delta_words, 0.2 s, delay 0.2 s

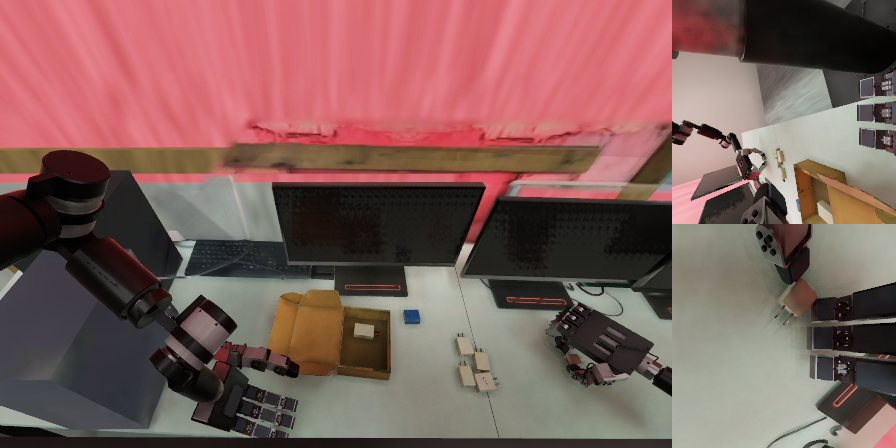R 613 868 324, 25 97 -1, -3 0 -100, 30, tips -112 -68 128, -104 -106 131, -77 -120 128, -55 -140 122. L -99 727 205, 99 -1 -12, -6 84 -54, 114, tips -111 42 144, -161 175 129, -136 197 129, -109 215 122. Base. Camera 883, 0 73 69, 100 0 0

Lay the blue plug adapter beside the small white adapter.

R right 2 up 1 away 1 tipaway 0 open 13t500504504i496495502m491488505r492488504 L tipaway 0t499500500i500500500m500500500r500500500 B500500499
